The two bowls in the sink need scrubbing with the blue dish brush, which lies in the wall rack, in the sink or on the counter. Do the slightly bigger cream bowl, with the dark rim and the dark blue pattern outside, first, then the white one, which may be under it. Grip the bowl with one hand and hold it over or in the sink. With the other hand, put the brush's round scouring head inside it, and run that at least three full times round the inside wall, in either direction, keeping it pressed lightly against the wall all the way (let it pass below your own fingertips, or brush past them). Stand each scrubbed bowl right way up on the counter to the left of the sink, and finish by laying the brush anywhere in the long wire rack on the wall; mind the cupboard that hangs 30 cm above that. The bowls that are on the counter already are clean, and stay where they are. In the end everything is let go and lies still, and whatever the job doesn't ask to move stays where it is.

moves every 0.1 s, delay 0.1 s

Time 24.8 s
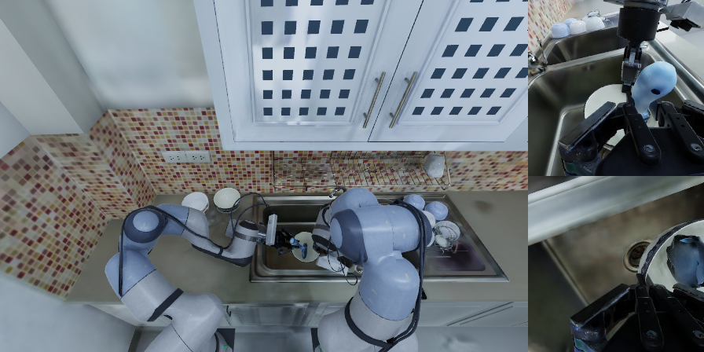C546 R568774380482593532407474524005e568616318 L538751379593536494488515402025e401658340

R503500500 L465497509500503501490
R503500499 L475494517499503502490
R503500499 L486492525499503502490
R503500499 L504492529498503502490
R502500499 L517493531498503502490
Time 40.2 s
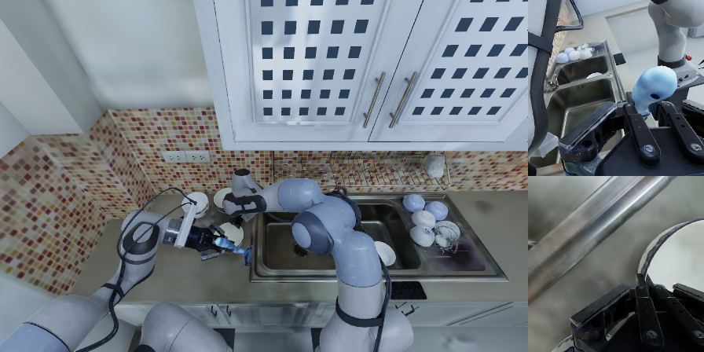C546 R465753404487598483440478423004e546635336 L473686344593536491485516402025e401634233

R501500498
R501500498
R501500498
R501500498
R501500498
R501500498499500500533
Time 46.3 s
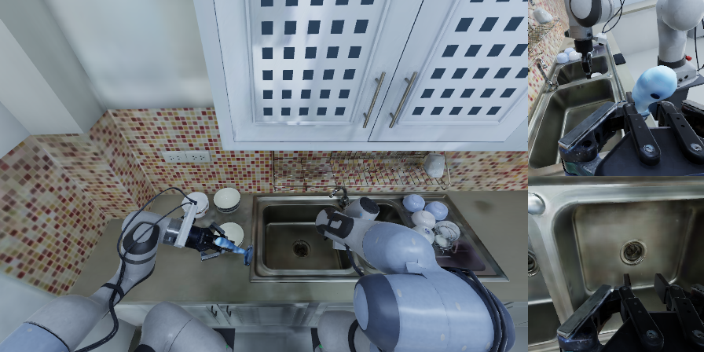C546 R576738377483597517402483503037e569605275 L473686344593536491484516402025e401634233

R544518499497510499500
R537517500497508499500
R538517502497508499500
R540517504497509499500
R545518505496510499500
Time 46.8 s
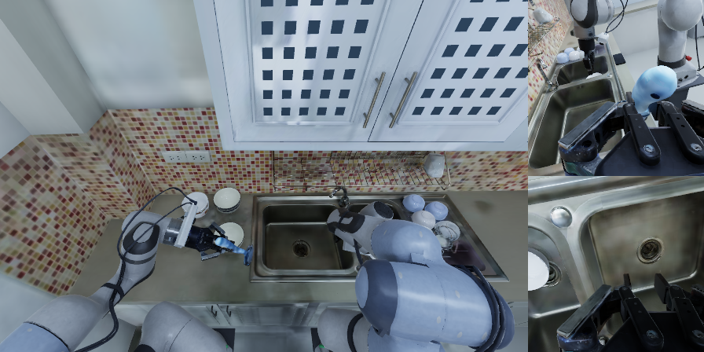C546 R590742376485597518403482517037e571605280 L473686344593536491484516402025e401634233

R538517505496508499500
R539518505496508499500
R541519505496509499500
R546520504496510499500
R538518504496508499500
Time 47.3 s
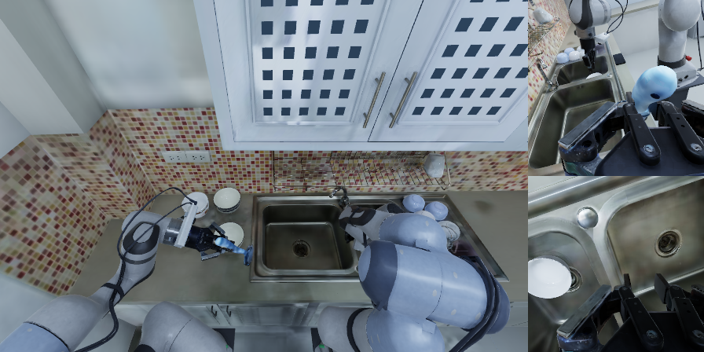C546 R606747376487598517407482532037e575606288 L473686344593536491484516402025e401634233

R540520504495509499500
R541521504495510499500
R545523503495512498500
R537520503495510498500
R538521503495511498500
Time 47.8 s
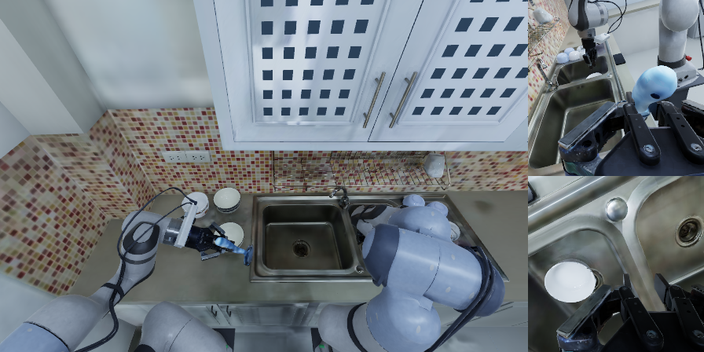C546 R619751376489598516411483543037e580608295 L473686344593536491484516402025e401634233

R540522503494512499500
R545524502494514498500
R538521502494511498500
R539523501494511498500
R540524501493512498500
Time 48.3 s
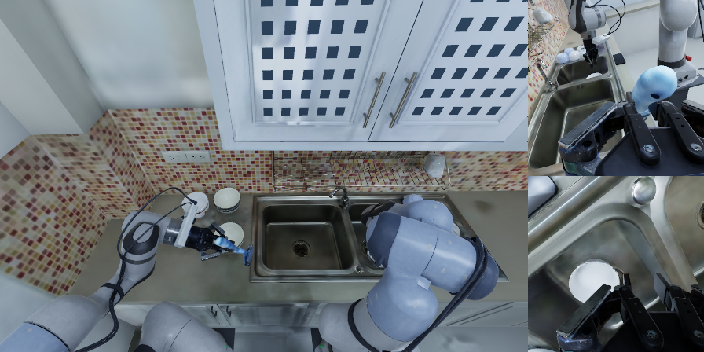C546 R634757376491599514420485558037e586611305 L473686344593536491484516402025e401634233

R545526500493513498500
R537522500493510498500
R538525499493511498500
R539526498492512498500
R543528497491514497500
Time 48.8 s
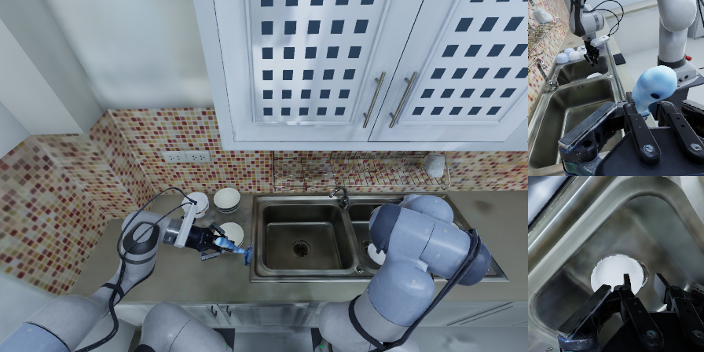C546 R646762375494599511430488570037e590616312 L473686344593536491484516402025e401634233

R534524497492510498500
R535526497492511498500
R536529496492512498500
R539530495491513498500
R530525496492509498500
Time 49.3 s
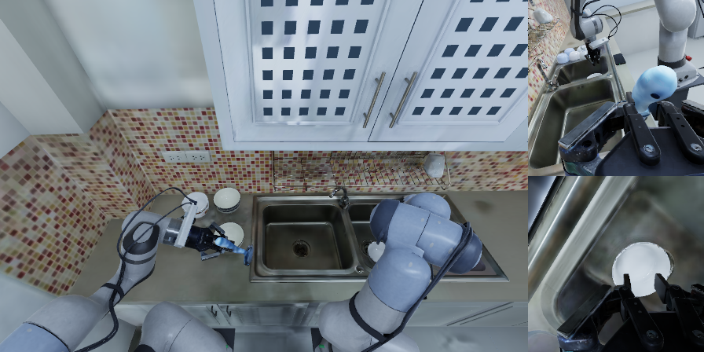C546 R659769374498600506442494581037e595622320 L473686344593536491484516402025e401635233

R524529497493506499500
R517530498494505499500
R514530498494504499500
R512529498495504499500
R511526500496503499500
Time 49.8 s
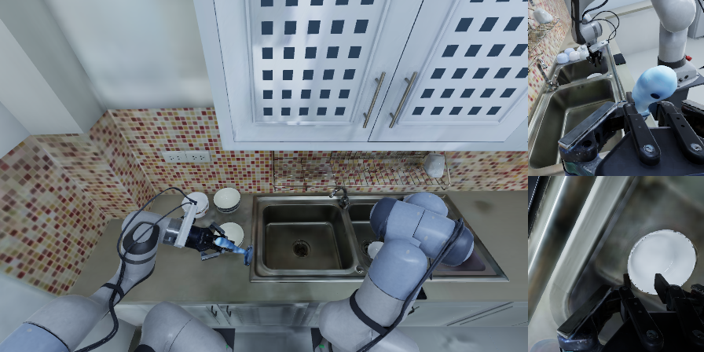C546 R666777373499600502448498586037e599628326 L473686344593536491484516402025e401635233

R509520501497502499500
R506518502
R503517503
R502518503
R501519503
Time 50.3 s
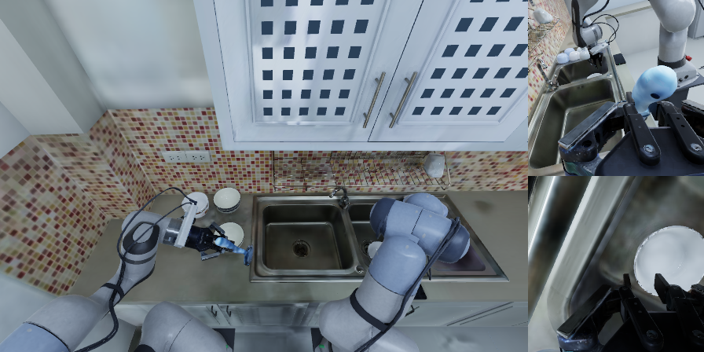C546 R668781372500600500449500586037e601632329 L473686344593536491484516402025e401635233

R501519503
R501518503
R501515503
R501512504
R500510504
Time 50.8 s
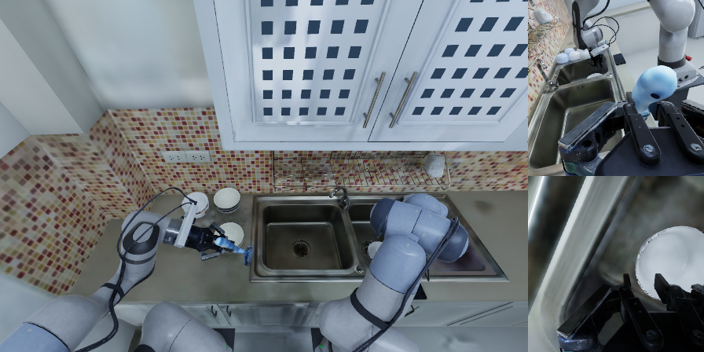C546 R668784372500600500449500586037e603634330 L473686344593536491484516402025e401635233

R500509504
R500508503
R501507501
R501504500
hold
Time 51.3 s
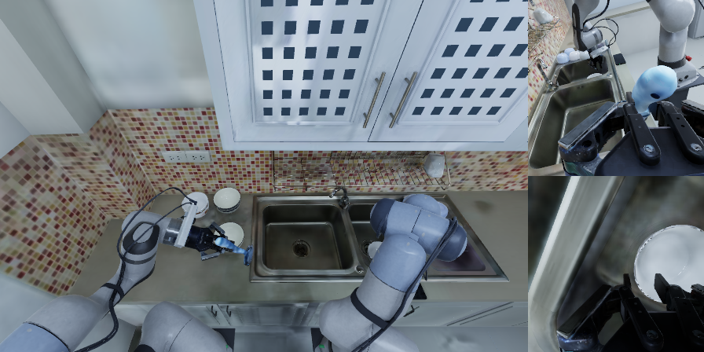C546 R668787373500600499450501587037e603635331 L473686344593536491484516402025e401635233

hold
R500498499
R500498499
R499498499
R499498499
R499498499
R499498499
R499498499
R499498499
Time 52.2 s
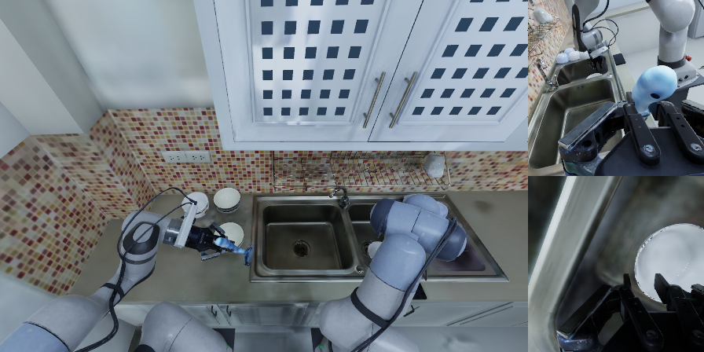C546 R668787373500600499450501587037e604636331 L473686344593536491484516402025e401635233

R499504499
R499511499
R499521499499500501500
R500529499
R501533499
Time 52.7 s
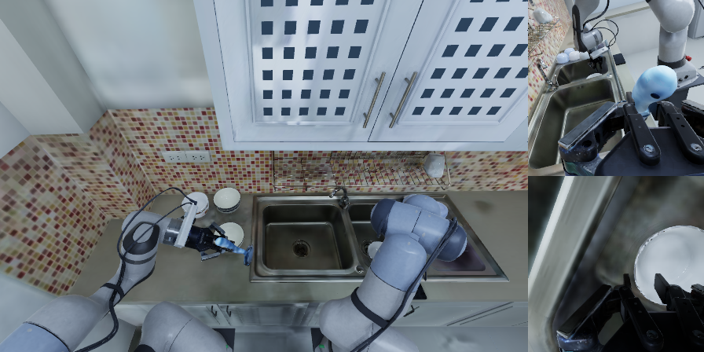C546 R667790373499600499450501587037e605637332 L473686344593536491484516402025e401635233

R503527501
R504525502
R504521503
R504519504
R504518503
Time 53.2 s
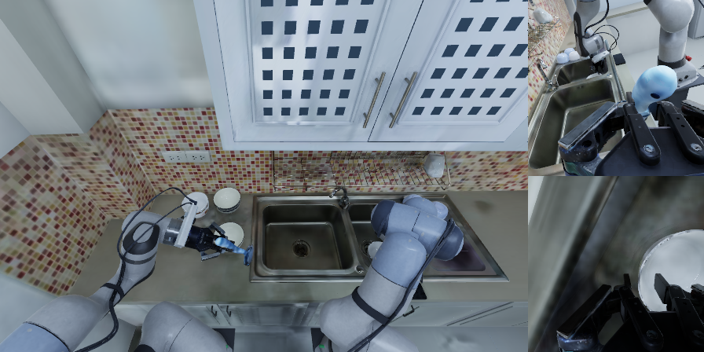C546 R667797372499600498450502586037e607642334 L473686344593536491484516402025e401635233

R503517503
R503514502
R503514502
R503515502
R502514502
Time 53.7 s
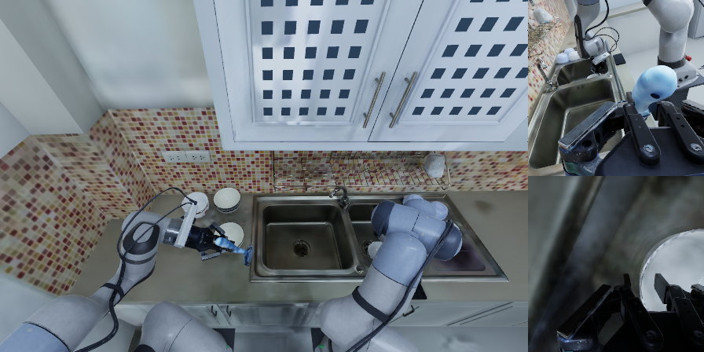C546 R667800372499600498450502586037e608644335 L473686344593536491484516402025e401635233

R502513502
R502510502
R502508502
R502507502
R502507502
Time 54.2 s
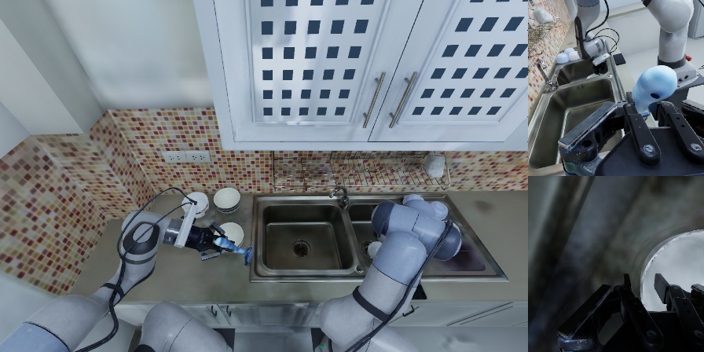C546 R667801372499600497450502586037e609645336 L473686344593536491484516402025e401635233

R502507502
R501505502
R501503502
hold
hold
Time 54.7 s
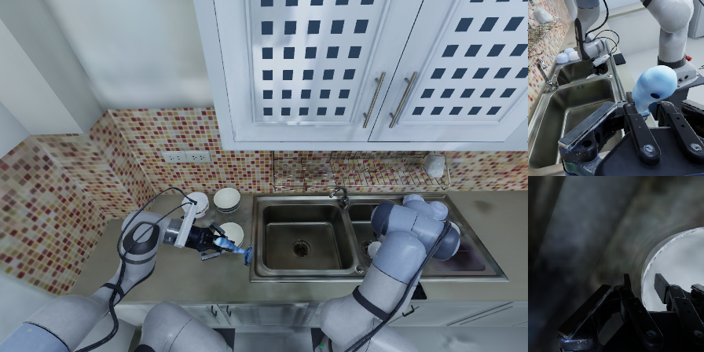C546 R668803373499600498450501587037e610647337 L473686344593536491484516402025e401635233

hold
R499498499
R499499499
R499499499
R499499499
R499499499
R499499499
R499499499
R499499499500500500462
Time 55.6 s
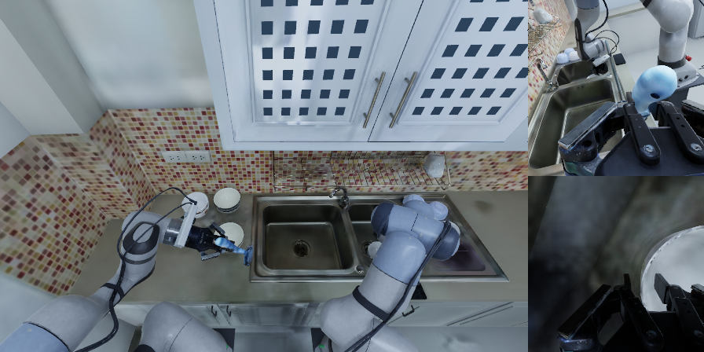C546 R668803373499600498450501587037e610647337 L473686344593536491484516402025e401635233

R499499499500500500462
R499499499500500500463
R499499499500500500479
R498499499500500500491
R498499498500501500492
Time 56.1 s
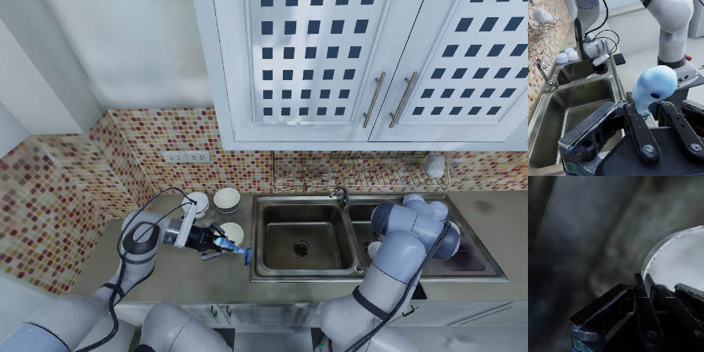C546 R668803373499600499450501587008e610647337 L473686344593536491484516402025e401635233

R498499498500501500492
R498499498
R498499498
R498500499
R499500499
R499493499
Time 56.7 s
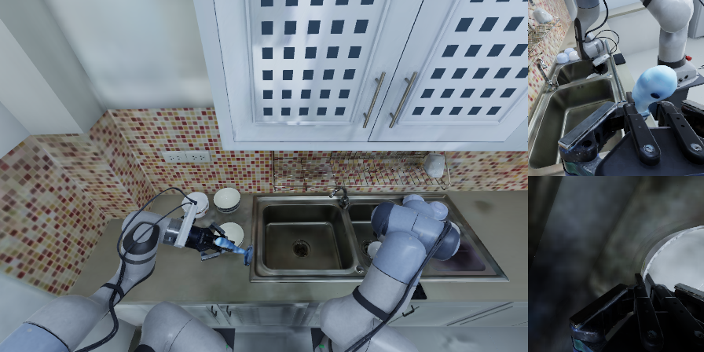C546 R668802373499600499450501587007e609646336 L473686344593536491484516402025e401635233

R499485499
R498471500
R497458500
R497454500
R493449503499499500494
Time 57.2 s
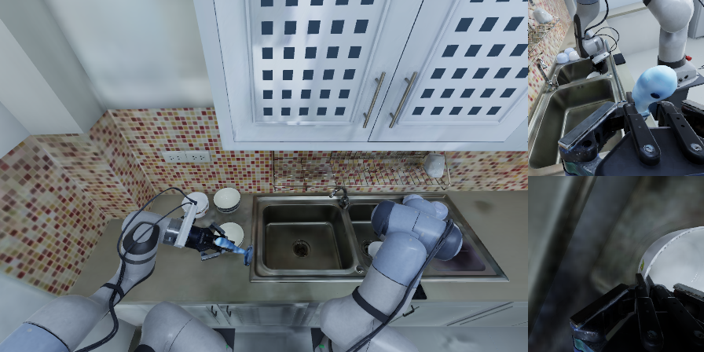C546 R667793374500600500450500587006e606640333 L473686344593536491484516402025e401635233

R490447506499498499494
R487446507499498498494
R489458504498498498494
R487459505498498497494 Le505496500
R486459505498497497494 Le506495500
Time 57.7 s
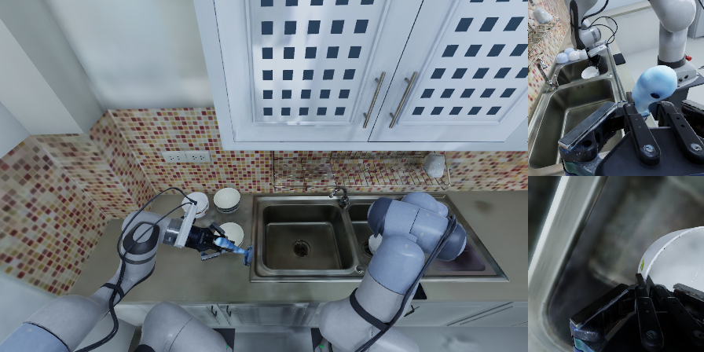C546 R663778377502600502448499586006e598629328 L473686344593536491484516402025e401635233

R484455507499496496494
R487461506499497497494
R484459505499496497494
R481458504499496497494
R478455505499495497494
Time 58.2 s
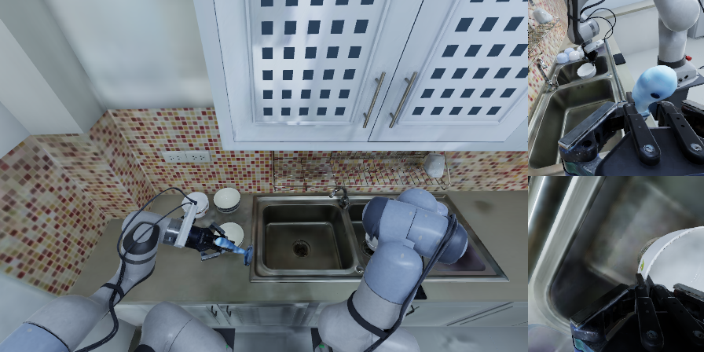C546 R656766380506600503444500583005e590621321 L473686344593536491484516403025e401634233

R482461504500496497494
R477462503500495497494 L504501503
R475463502500493497494 L508502506499499499490
R470461502500492497494 L511504509
R476467501500494498494 L509505510
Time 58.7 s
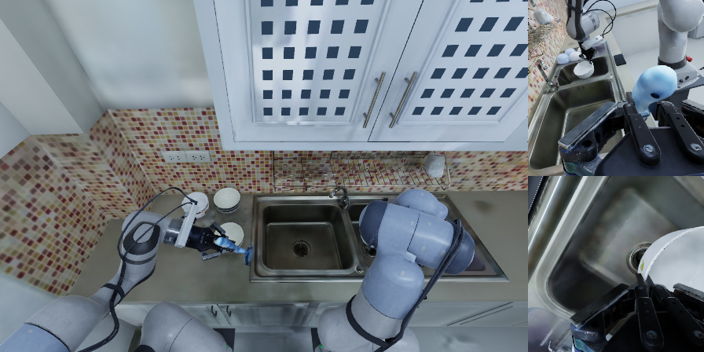C546 R646755383508600505437501578005e584614312 L475685344593535492486516402025e401633234

R472469500500493498494 L517508518500499500490e500481525
R470471499499491498494 L525510526e497476537
R465471499499490498494 L532513532499499500490
R472474500500492498494 L527514527
R470476500500491498494 L529514529498500502490
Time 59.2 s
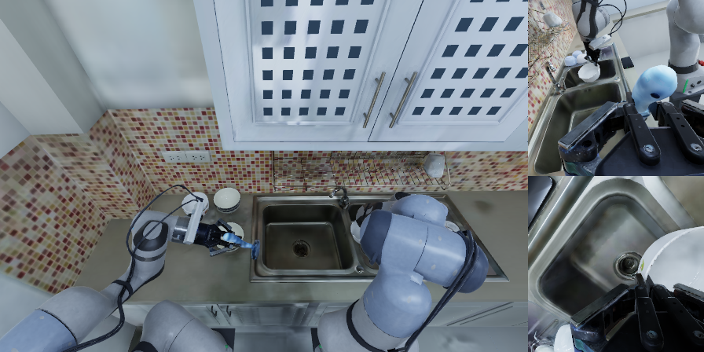C546 R632748383508599507429500570005e581610302 L483687351594533495489516402025e400630241

R468479499500490499494 L530513532499499501490
R462480499499489499494 L533511538499498501490
R469483500499491499494 L527509532
R467484501500490499494 L528510534498498501490
R466486501500489499494 L529511537497496501490e512475554
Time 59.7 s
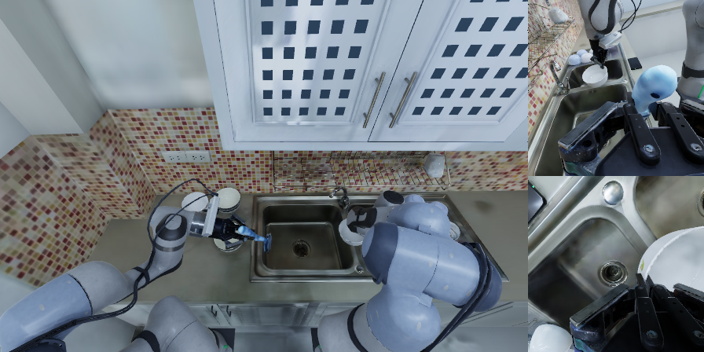C546 R618745382505600508420499560005e578607294 L494689360595532498493514401025e399623255

R462487501500487499494 L532512541496495500490e516474558
R470487502500489499494 L527512534497496501490
R468488502500488499494 L526514534495495502490
R467489503500486500494 L526514535494493502490
R462491504499485500494 L529513537493492502490
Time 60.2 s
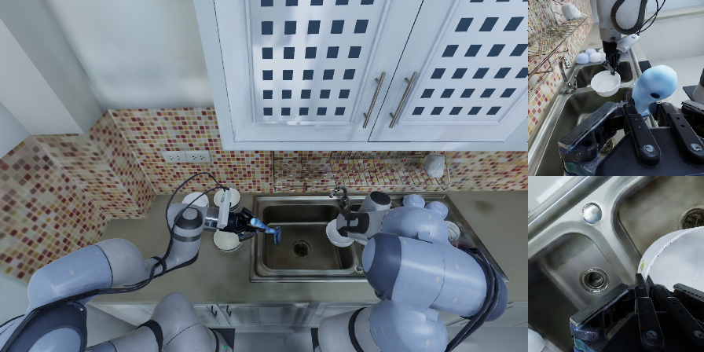C546 R602745381502600508412498548005e577606289 L504692370595530504502507400025e402618268

R470491504500487500494 L524512531494494502490
R467491505500488501494 L524514529493493503490
R465492507500487502494 L524516529492491503490
R459492508500486503494 L526518530490490503490
R465492508500488503494 L522516525492492503490
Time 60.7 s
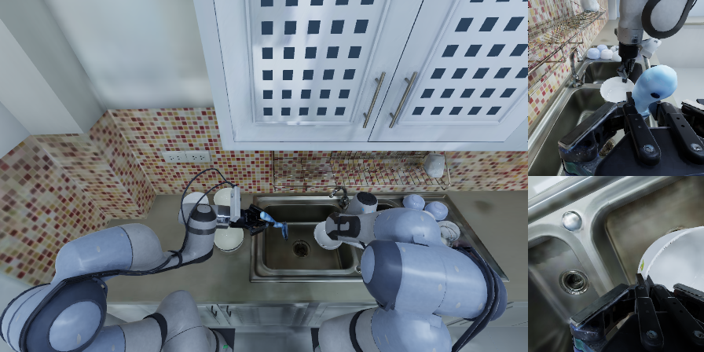C546 R588746381499600508405497532005e575606288 L512696377594531511513495401025e408614279

R463493509500488504494 L523519524492493504490
R462493510500488504494 L524521525491493504490
R457494511501486504494 L526524527490492504490
R465494511500489503494 L523522524492494505490
R463495512500488504494 L521527522495495505490
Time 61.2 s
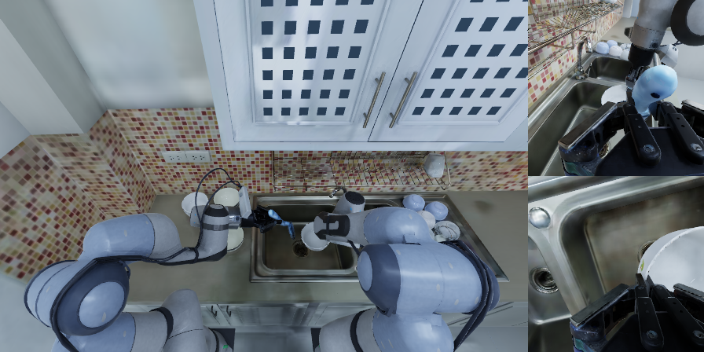C546 R574746382494600507402492518005e574606288 L519701382593532515521484404025e416611287

R463496514500488504494 L519530520496496505490
R462497515500487504494 L518531519498497504490e563489523
R470498515500490503494 L515525516499499504490e557491518
R477498516500492502494 L513525514501500504490
R484498517500494502494 L512524513502501503490
